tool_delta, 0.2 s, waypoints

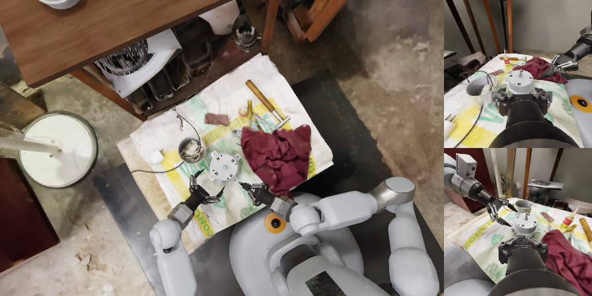R 70 1170 -80, -68 64 35, 46 0 89, 0. L -29 1175 -55, 55 57 61, 74 0 -67, 102. Camera 1244, 0 100 5, 100 0 0

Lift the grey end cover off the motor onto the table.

R496500521500500500500 L505502523500500500500
